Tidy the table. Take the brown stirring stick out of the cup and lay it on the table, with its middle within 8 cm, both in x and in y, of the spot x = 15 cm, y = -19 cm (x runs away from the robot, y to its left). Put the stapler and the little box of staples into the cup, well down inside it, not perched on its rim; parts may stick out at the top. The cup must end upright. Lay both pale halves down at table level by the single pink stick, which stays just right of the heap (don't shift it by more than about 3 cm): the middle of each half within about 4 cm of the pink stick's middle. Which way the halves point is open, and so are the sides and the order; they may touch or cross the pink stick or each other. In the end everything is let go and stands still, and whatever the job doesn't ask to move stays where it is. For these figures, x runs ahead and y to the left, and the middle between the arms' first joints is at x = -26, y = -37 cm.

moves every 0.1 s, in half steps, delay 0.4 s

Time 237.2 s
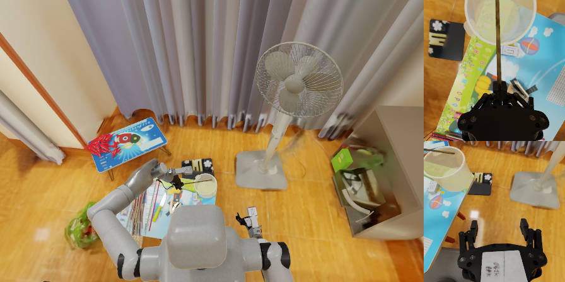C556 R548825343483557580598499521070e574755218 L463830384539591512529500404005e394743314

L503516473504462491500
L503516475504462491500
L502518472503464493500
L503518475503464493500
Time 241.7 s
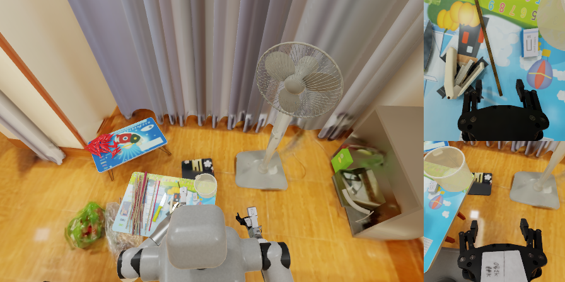C556 R548825343483557580598499521070e574755218 L466858360494588548600502510056e421784269

L471502502494516499500
L465506500493516501500
L471504500493512501500
L480502500495508502500
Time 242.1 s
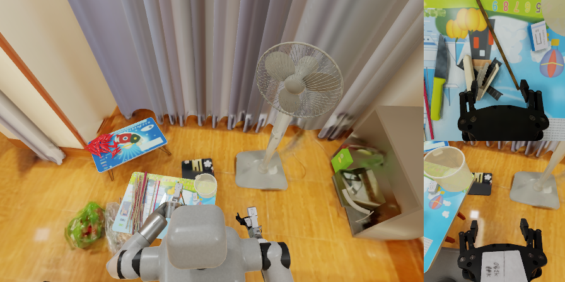C556 R548825343483557580598499521070e574755218 L457854361502592540600502490069e410779273

L484502502496508500500
L485504500496508500500e475480522
L479504502497508503500e472476523
L482502501497508503500
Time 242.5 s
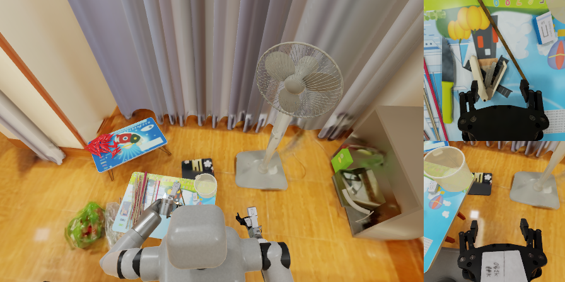C556 R548825343483557580598499521070e574755218 L452855361507594535598501480069e403775276

L485502500496508500500
L489502500
L491502500
hold
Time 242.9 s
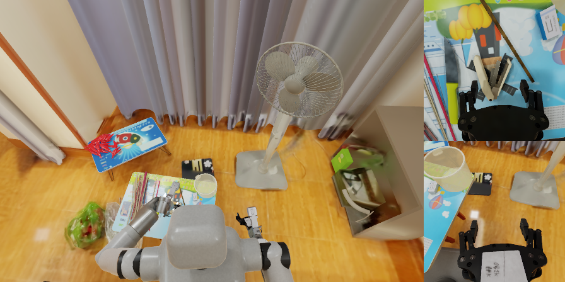C556 R548825343483557580598499521070e574755218 L450855361508594532597500474069e399772279

hold
hold
hold
hold
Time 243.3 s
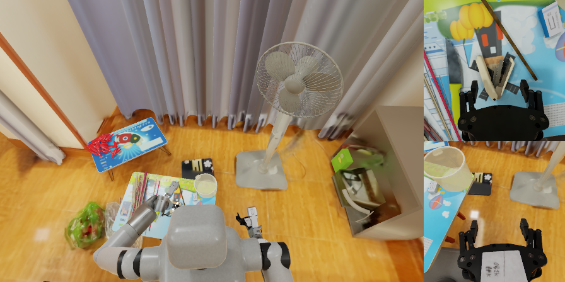C556 R548825343483557580598499521070e574755218 L449855361510595530596499472069e398771281

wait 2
L496518498
L493538497
L493546497
L501544498
L504532500
L504522500
L505510504
L505506504
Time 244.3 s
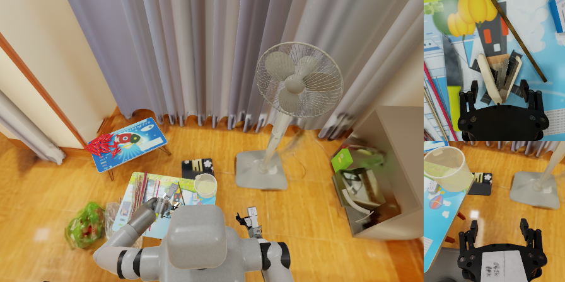C556 R548825343483557580598499521070e574755218 L447863361509595530596500472069e398771281

L505502502502500501492
L504500502502500501492
L506498501501500498484
L506498501501500498484
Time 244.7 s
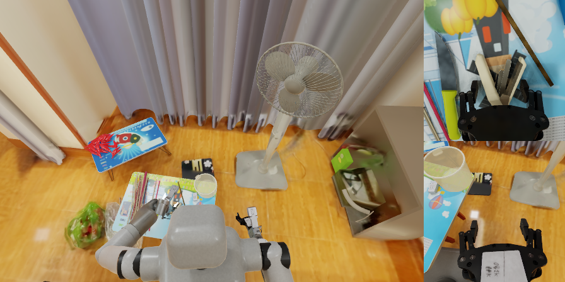C556 R548825343483557580598499521070e574755218 L447867360509595529596500472069e400772282

L505498502500500500484
L504498502500500500484
L504498502501500498484
L502498501501500498484
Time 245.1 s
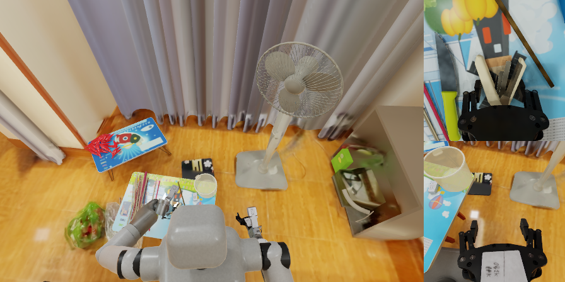C556 R548825343483557580598499521070e574755218 L447867361509595530596500472055e400772282

L500500500500500500484
L500500500500500500492
L500500500500500500492
L500484500500500500492
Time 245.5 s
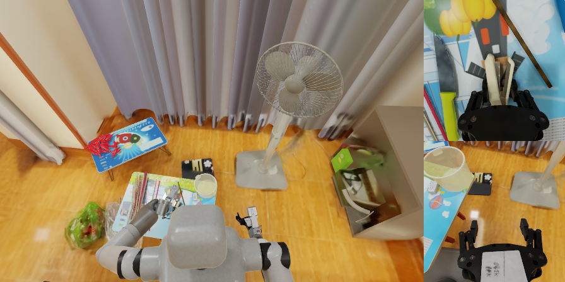C556 R548825343483557580598499521070e574755218 L447867361509595530596500471036e400772282

L500466500
L498446504
L498436504
L498442504
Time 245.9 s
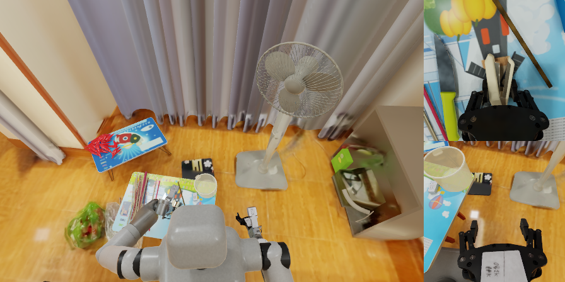C556 R548825343483557580598499521070e574755218 L448866360509595530596500471036e400772282

L498452504e480482504
L497474501e485486509
L496488505
hold
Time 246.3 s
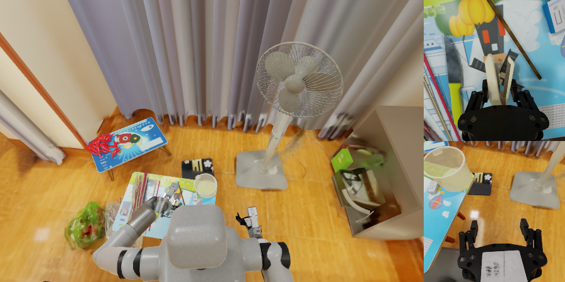C556 R548825343483557580598499521070e574755218 L448857360509595530596500471036e397770281

hold
hold
L517482512
L533464524
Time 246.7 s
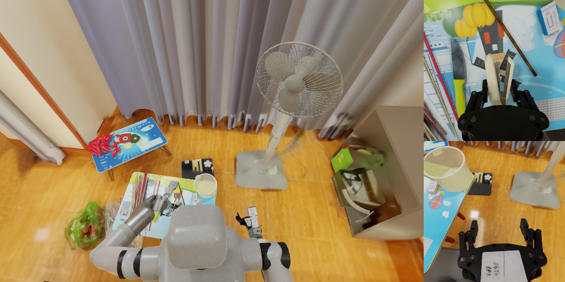C556 R548825343483557580598499521070e574755218 L447852361509595530596500472036e395769281

L562438543
L571426552
L574434551e534502561
L567450546e523490565
L553462544
L538476528
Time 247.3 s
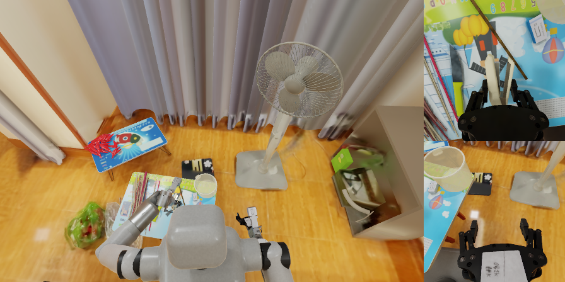C556 R548825343483557580598499521070e574755218 L454844365508595529596501472036e400771285

L542488528
L551494534502500501490e526482555
L569488542e533476568
L538490532
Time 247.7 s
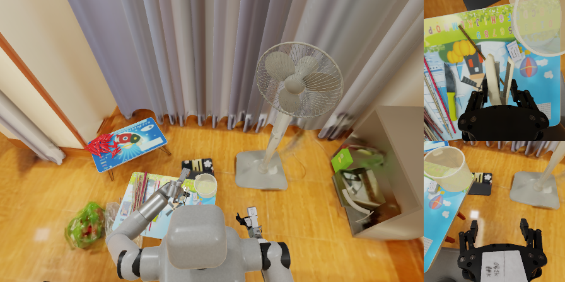C556 R548825343483557580598499521070e574755218 L465836372509595530596500472036e406771295

L541496531
L551502534e539484546
L569498542e550478555
L541496530
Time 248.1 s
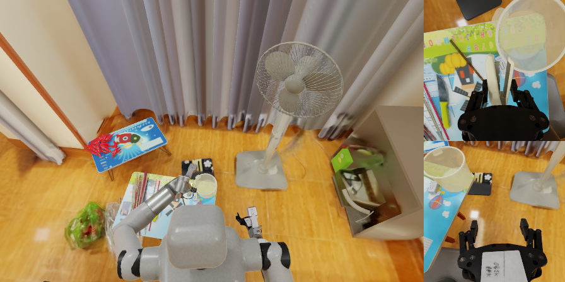C556 R548825343483557580598499521070e574755218 L476833379509595531596500472036e413769306

L542500528
L552508535501498498490
L561506536e553478539
L539528524e538480528
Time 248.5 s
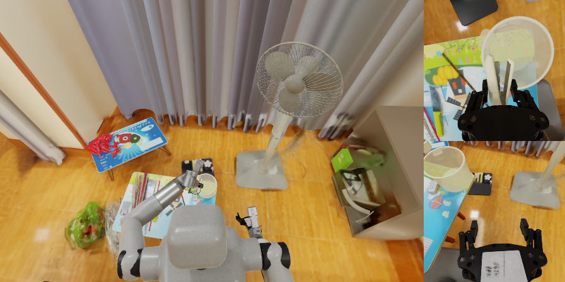C556 R548825343483557580598499521070e574755218 L485833386509595531596500472036e421766314

L519550517
L506566505
L504570500
L502572496
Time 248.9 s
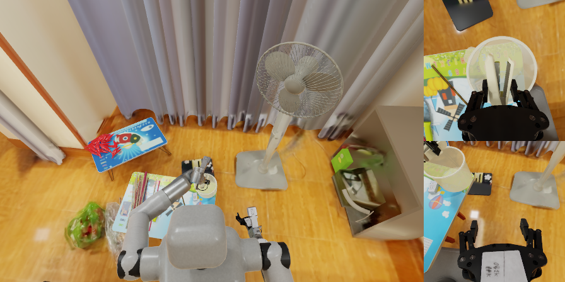C556 R548825343483557580598499521070e574755218 L494834391510595531596499472036e429764319

L501568494
L500556496
L502546496
L503528497
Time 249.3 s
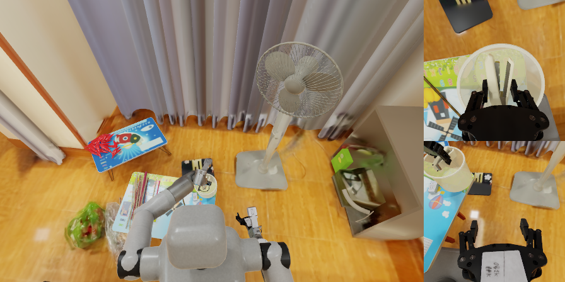C556 R548825343483557580598499521070e574755218 L496847394510594532596500472036e434763321

L503522497
L503522499
L501522498
L502518496
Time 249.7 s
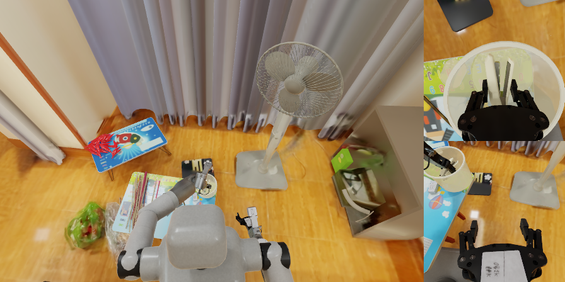C556 R548825343483557580598499521070e574755218 L496856394509594532596500472036e439764320

L503516497
L503516497
L503516497
L503514497
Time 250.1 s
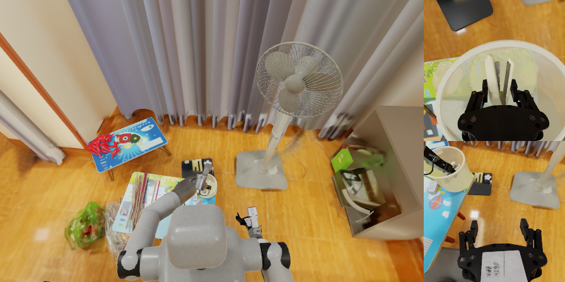C556 R548825343483557580598499521070e574755218 L496861394509594532596500472036e441764320

L503510499500502500516
L503506499500502500516
L503502499500500500513
hold
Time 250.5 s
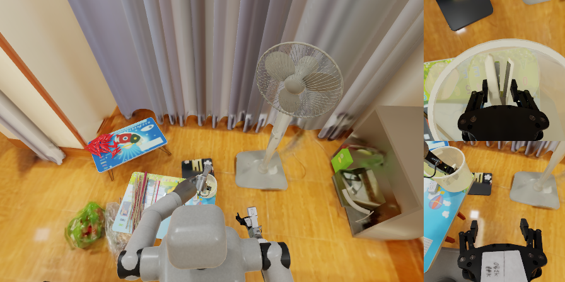C556 R548825343483557580598499521070e574755218 L496864394509594532596500472036e443764320

hold
hold
hold
hold
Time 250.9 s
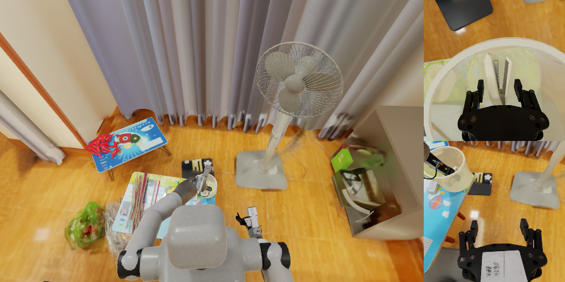C556 R548825343483557580598499521070e574755218 L496865393509594532596500472050e444764320

hold
hold
L500478500
L500454500
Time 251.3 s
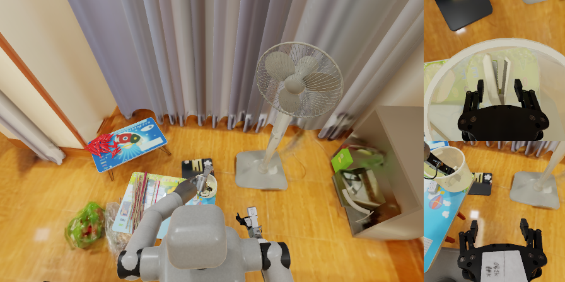C556 R548825343483557580598499521070e574755218 L496865393509594532596500472051e444764320

L502422501
L498404504
L500392504
L500390504
L485418484505494498489
L468448464510488498489
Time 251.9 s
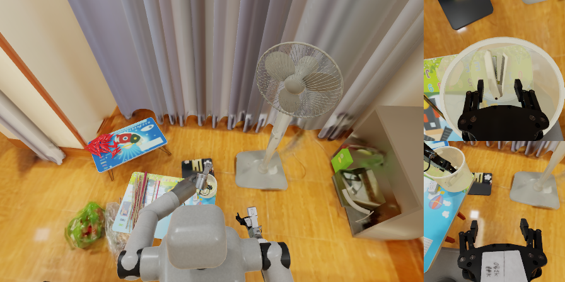C556 R548825343483557580598499521070e574755218 L496854392508595531596500472051e438764320

L466480454505490498492
L466494449505488498500
L458502446509484500500
L456510441509484500500
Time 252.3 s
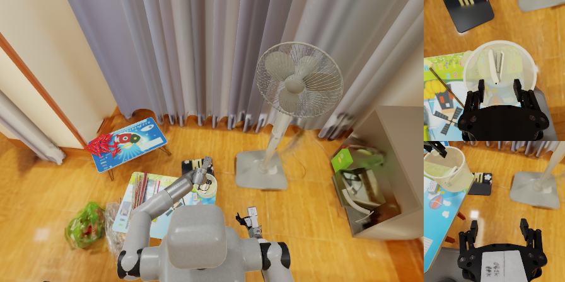C556 R548825343483557580598499521070e574755218 L494836391508594534597501475045e430764318

L458520442509482500500
L458528442509482500500
L462532443507484499500
L479546464507486499500
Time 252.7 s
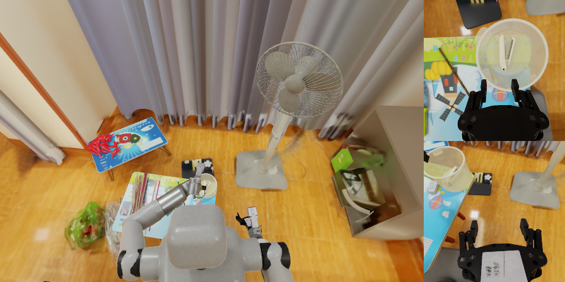C556 R548825343483557580598499521070e574755218 L487834382505592540599501486041e420770309

L493556486506486501500
L500556491504488500500
L503544493504490500500
L501530494
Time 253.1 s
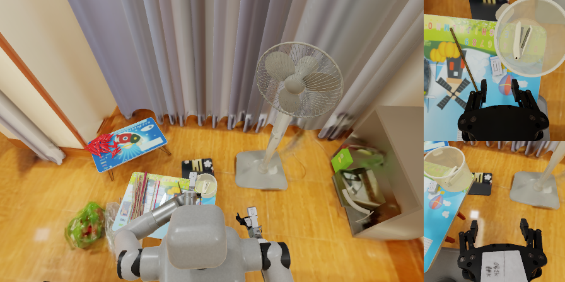C556 R548825343483557580598499521070e574755218 L480838373501589546600501498041e413773299

L504524495502496501500
L502522501e517512486
L505522498501496498500e516512485
L503518497
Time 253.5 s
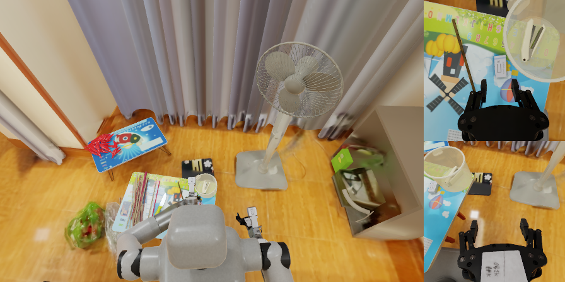C556 R548825343483557580598499521070e574755218 L478848372496586551600500508041e416776296

L502514501502496501500
L502514501
L503516497502498501500
L503514499
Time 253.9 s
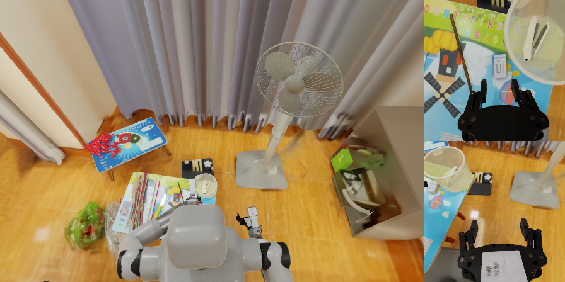C556 R548825343483557580598499521070e574755218 L479852372495586551599500510041e418778294

L503508497
hold
hold
hold
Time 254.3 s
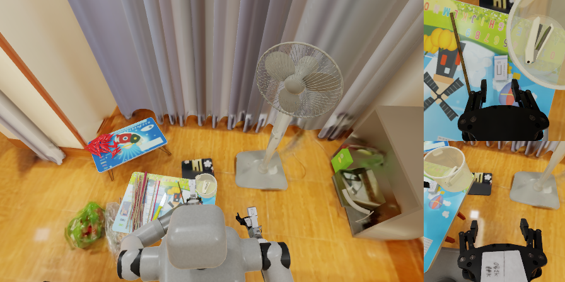C556 R548825343483557580598499521070e574755218 L479855372493585553599500513041e420779294

L502520505501498498500
L503538512501496498500
L500548515
L499544517
L497532516
